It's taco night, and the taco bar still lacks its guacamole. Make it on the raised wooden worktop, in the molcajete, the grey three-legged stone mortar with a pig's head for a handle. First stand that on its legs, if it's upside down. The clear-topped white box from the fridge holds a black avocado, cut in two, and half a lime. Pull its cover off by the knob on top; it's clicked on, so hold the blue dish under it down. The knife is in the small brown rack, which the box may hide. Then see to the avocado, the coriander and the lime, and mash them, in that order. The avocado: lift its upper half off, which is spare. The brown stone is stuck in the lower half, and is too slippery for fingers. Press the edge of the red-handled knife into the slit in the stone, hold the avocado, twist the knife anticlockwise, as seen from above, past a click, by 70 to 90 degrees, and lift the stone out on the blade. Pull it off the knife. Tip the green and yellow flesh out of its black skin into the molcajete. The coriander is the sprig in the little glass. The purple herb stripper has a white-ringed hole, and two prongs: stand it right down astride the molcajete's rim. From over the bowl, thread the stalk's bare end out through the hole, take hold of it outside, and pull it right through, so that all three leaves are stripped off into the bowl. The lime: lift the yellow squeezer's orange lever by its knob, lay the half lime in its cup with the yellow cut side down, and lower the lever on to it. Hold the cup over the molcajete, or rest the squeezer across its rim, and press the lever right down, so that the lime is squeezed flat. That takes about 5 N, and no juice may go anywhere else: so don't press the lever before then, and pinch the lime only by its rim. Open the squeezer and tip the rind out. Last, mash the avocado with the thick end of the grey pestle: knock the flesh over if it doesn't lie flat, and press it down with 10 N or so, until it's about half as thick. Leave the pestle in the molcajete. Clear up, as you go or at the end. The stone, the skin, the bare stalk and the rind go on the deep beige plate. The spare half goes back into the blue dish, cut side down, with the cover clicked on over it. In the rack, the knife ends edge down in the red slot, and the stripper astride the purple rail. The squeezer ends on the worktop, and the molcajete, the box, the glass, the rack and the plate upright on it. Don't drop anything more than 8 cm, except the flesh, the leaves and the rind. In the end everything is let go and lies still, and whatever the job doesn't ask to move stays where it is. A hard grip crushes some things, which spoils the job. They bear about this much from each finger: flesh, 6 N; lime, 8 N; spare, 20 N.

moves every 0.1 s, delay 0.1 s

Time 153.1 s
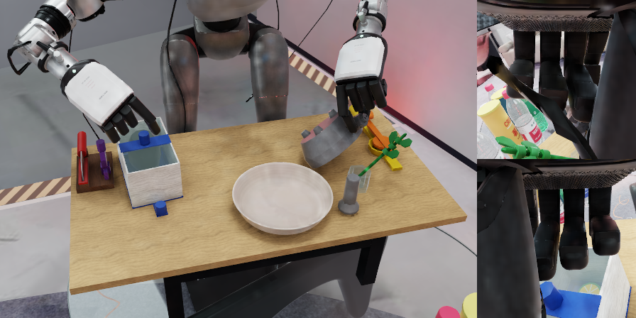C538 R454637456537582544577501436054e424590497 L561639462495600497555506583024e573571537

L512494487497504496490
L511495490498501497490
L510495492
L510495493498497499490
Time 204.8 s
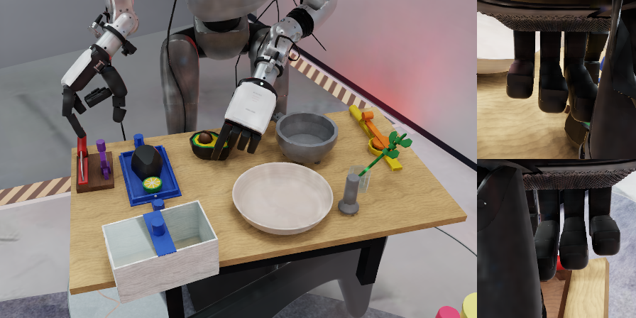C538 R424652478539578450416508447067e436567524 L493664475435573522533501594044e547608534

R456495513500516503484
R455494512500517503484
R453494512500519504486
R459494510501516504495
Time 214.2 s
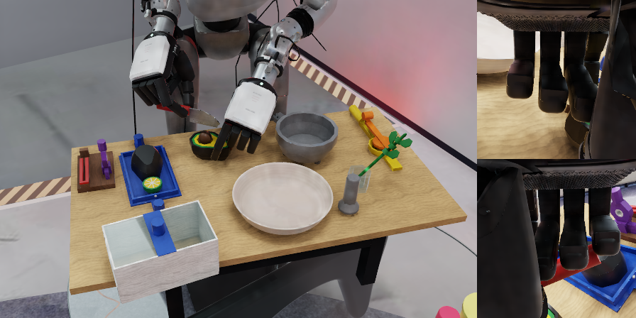C538 R472644479554582480468499405016e441565528 L493664475435573522533502594045e547608534

R505507501
R505507501
R505506501
R504503501
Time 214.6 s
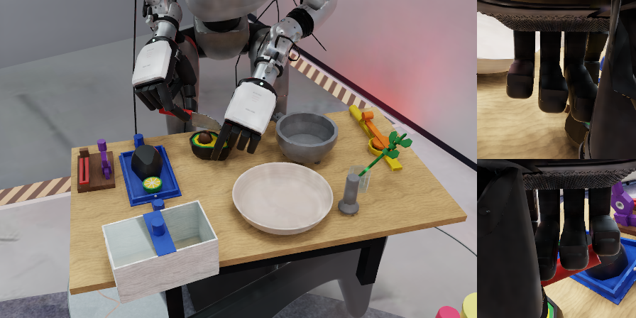C538 R473647479555581481469498405016e442568529 L493664475435573522534502594045e547608534

R504501501
R504499501
R504499500
R504498500
R504499500
R503499500
R502499500
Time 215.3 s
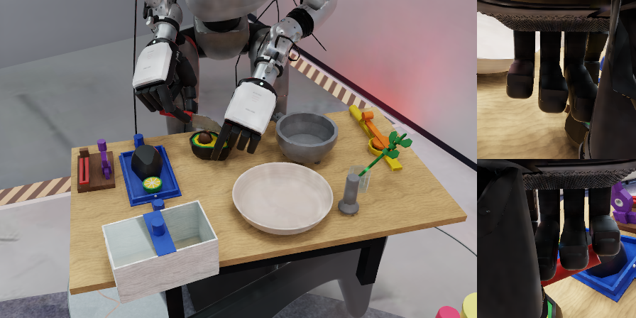C538 R473647480555581480468498405016e442569529 L493664475435573522534502594045e547608534

hold
hold
hold
R501502500500504500491
R501503500501504500491e503504502 Le500500499
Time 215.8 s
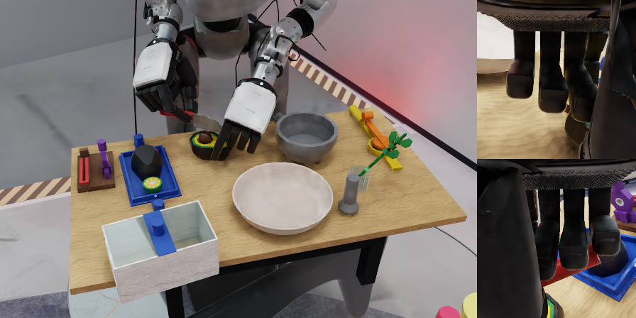C538 R473647479555581479467498406016e442569529 L493664475435573522534502594045e547608534

R500502501e498505499 Le500500499
Re492504495 Le500500500
Re491505495 Le500500500
Re491506495 Le500500500
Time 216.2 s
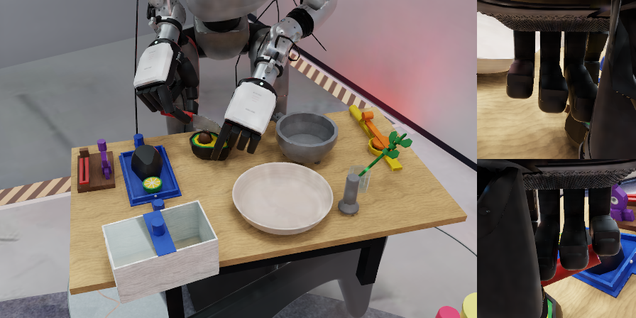C538 R473648480554581479465499407016e442570529 L493664475435573522533502594045e547608534

hold
hold
hold
hold
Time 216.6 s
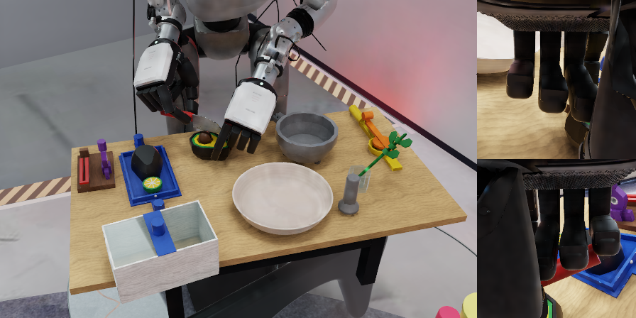C538 R473648480554581479464499407016e440571528 L493664475435573522533502594045e547608534

R501503499
R501505499499498500491
R501506500
R499507502
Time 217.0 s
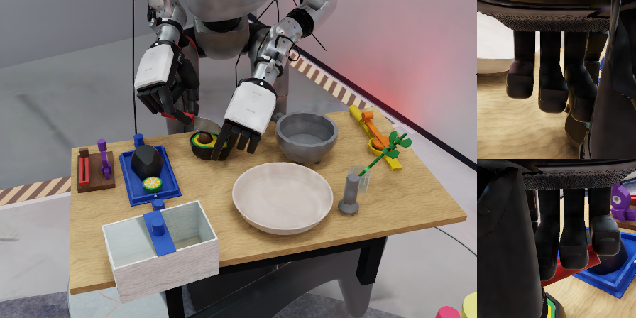C538 R474649479555581478465499406016e440572528 L493664475435573522533502594045e547608534

R498506501
R498506501
R499505501
R499503500
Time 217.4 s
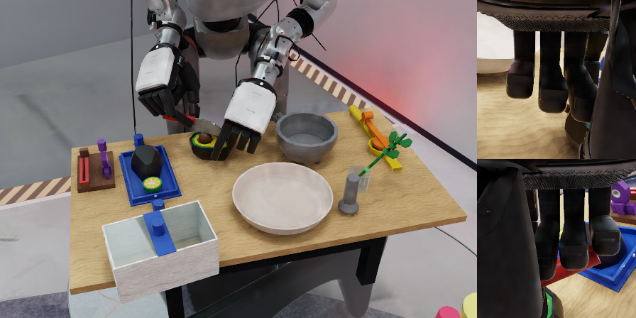C538 R474650480556580479466499406016e440574527 L493664475435573522533502594045e547608534

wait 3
R499502500
R499504500
R499506501
R500506501
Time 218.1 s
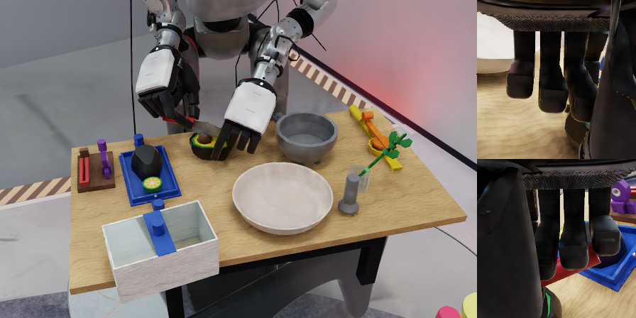C538 R474652479555581479466499406017e440575527 L493664475435573522533502594045e547608534

R500505501
R499506502
R499506503 L500501499500503500490
R499505503 L500501498500506500490
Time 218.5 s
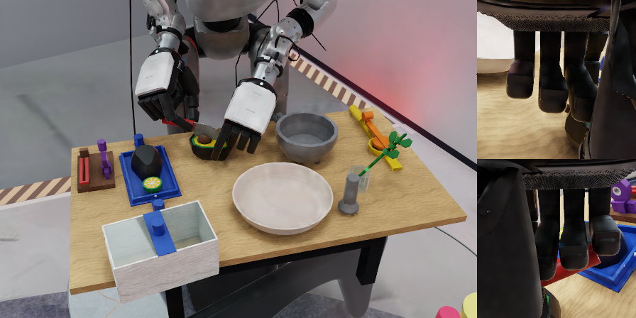C538 R474652479555580478466498406017e440576527 L493664475435573522534502594045e547608534

R499502502501499501491 L499501499501509499490
R499502502 L499501498501509499490
R499502502501498501491 L499501497501510499490
R499502502 L500501496500511500490
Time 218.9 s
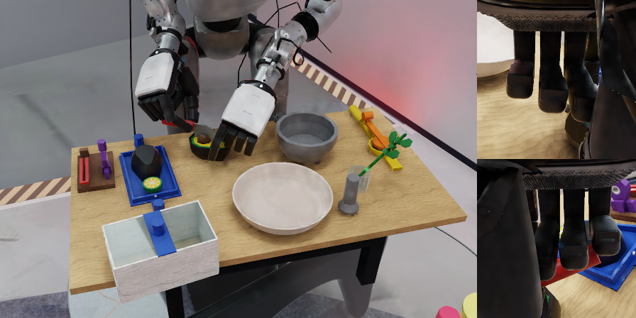C538 R474653479555580478466498406017e440576527 L492664474438573529543501590045e550609531

R500501501501497500491 L500501495500512500490
R500501501501497500491 L499500495500513500490
R500500500500497500491 L500501494500514499490
R500500499500497500491 L500500493500514499490
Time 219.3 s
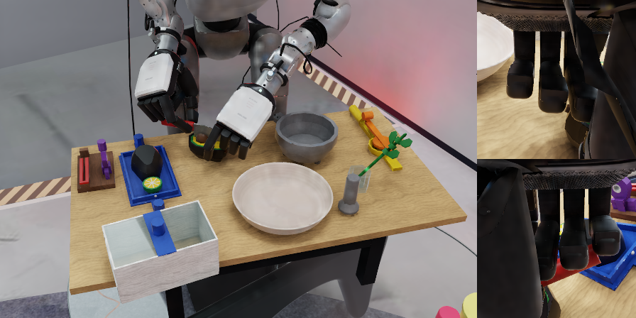C538 R473653479555581480469498405017e439576527 L491664473443573538557502582045e554611524

R501499499500497500491 L499501493500515499490
R501499499500497499491 L499501493500516499490
R501499498500497499491 L499501492500517500490
R501499498500496499491 L499501493500517500490
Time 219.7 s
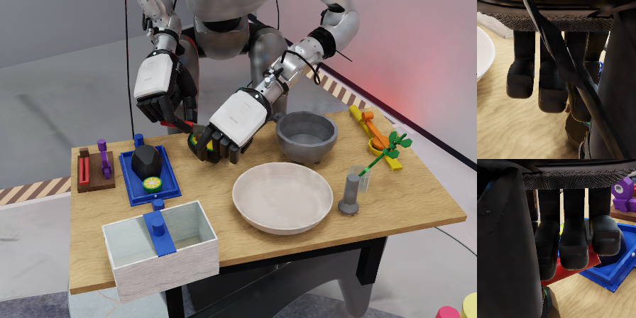C538 R473653479556581483472498404017e438576526 L489664471454573550575502566045e557612513

R500499498500497500491 L498501493500517499490
R500499498500497500491 L498500493500517499490
R500499498500497500491 L498500494501517499490
R500499498499497500491 L497500495501517500490
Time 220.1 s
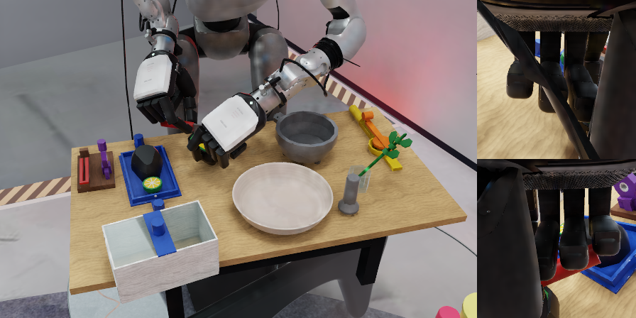C538 R474653479556581485475499403017e437576525 L488664470465574558587502550045e558612503

R500500498499497500491 L497500496501516500490
L497500497501516500490
R499500498500497500491 L498500497501514499490
L498500496501513499490
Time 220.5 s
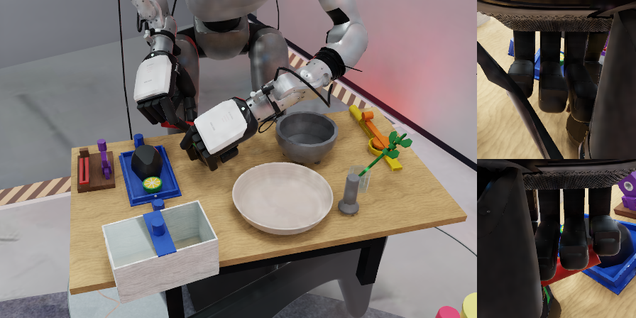C538 R474653478557581486478499403017e436576524 L486664468478574564595502530044e556611493

R500499498500497500491 L498500496501512499490
L498500497501511500490
R500499499500497500491 L499500498501509500490
L499499497501508500490
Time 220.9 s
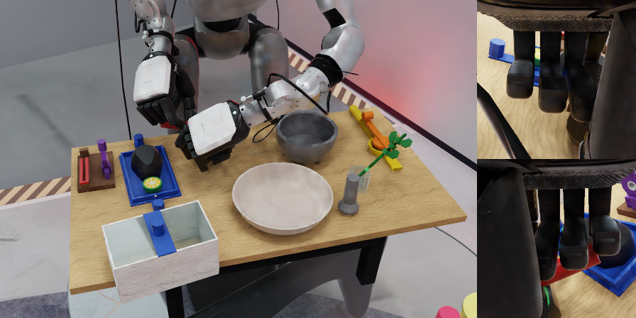C538 R474653478557581488480499402017e435576524 L485664468489574566599502515044e552609484

L499499497501508499490
R499500499499499500491 L499499497501507499490
L501499496501504499490
L502499496
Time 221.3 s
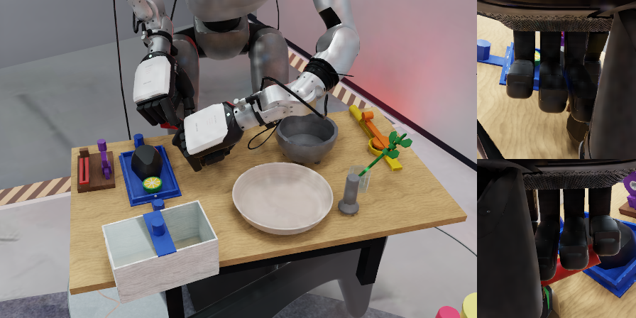C538 R474653478558581489482499402017e435575523 L484664468497574568600501503044e549607480

L502499496
L502499495
L502499495
L502499496
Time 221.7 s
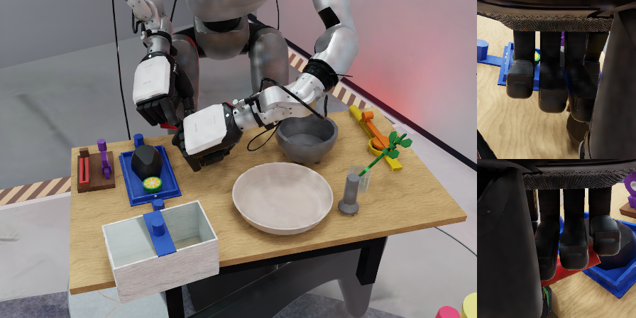C538 R474653478558581489482499402017e434575523 L484664468497573568600502503044e548607479

L502499495
L502499495
L502499495
L502499495
L502499495
L502499495
L502499495
R500497500 L501499497
R501495500 L501499498
R501491500 L501499497
R501488500 L501499497
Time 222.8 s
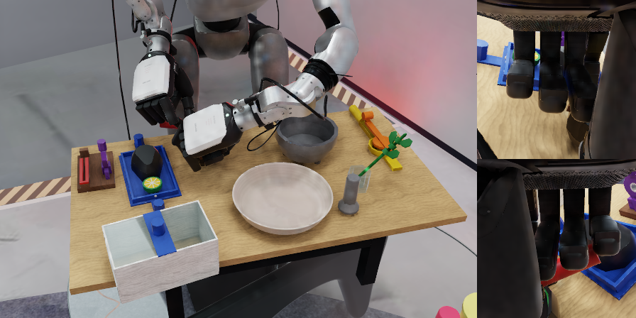C538 R473652478557581489482499402017e434574523 L484664468497574568600501503044e548607479

R501482500 L501499497
R500480499 L501499497
R501484498 L501499497
R501486498 L501499497
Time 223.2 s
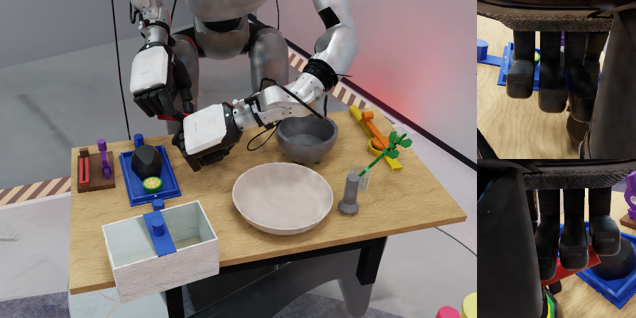C538 R473647478557581489482499402017e434569522 L484664468497574568600501503044e548607479

R500487499 L501499497
R499487500 L501499497
R500489499 L501499497
R500490499 L501499497
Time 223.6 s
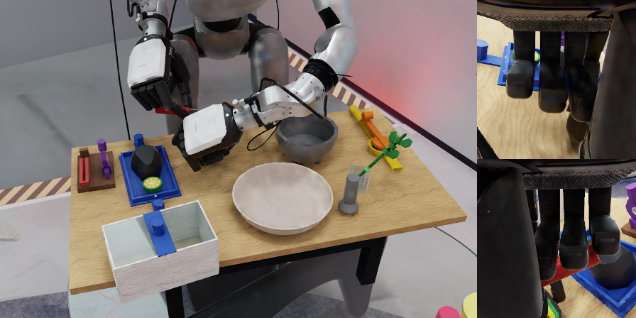C538 R472643478557581489482499402017e433565520 L484664468497574568600501503044e548607479

R500490499 L501499497
R500490499 L501499497
R501492499 L501499497
R501495499e504493502 L501499497
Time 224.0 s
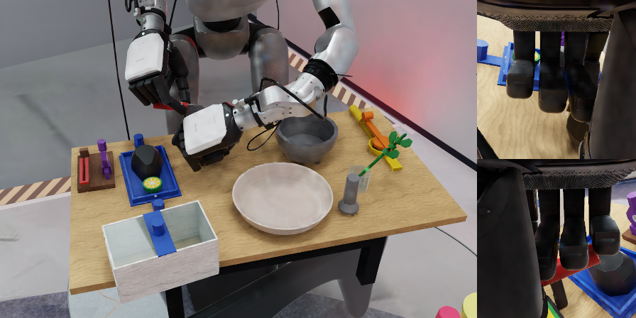C538 R471640478557581488482499402017e433562519 L484664468497574568600501503044e548607479

R501497500e504495503 L501499497
R502499501 L501499497
R502500502 L501499497
R501500502 L501499497
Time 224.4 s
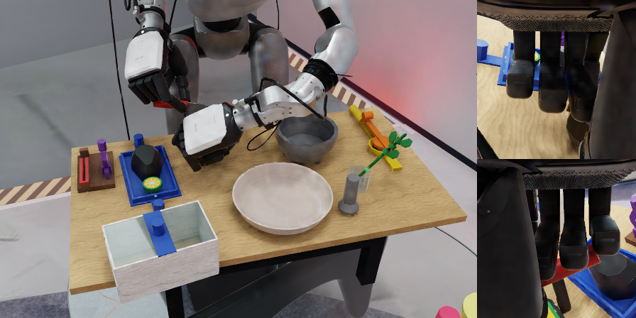C538 R471640477558581488482498402017e433561520 L484664468497574568600501503044e548607479

R501500502 L501499497
L501499497
L501499497
L501499497
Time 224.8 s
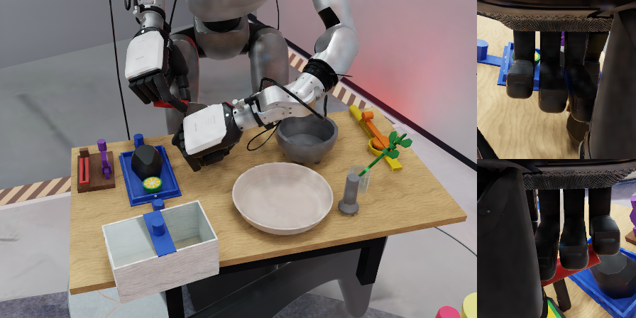C538 R472640478558581489483498401017e434561520 L484664468497574568600501503044e548607479

L501499497
L501499497
L501499497
L501499497
L501499497500499500531
L501499497500498500531
L501499497500499500515
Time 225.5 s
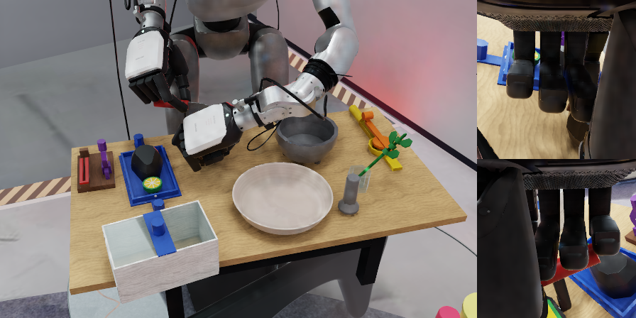C538 R472640478558581489483499401017e434561520 L485666470500573569600499502054e548607479

L497492490499497502507
L496491489498498503506
L496493492499498502505
L497495495499499502505
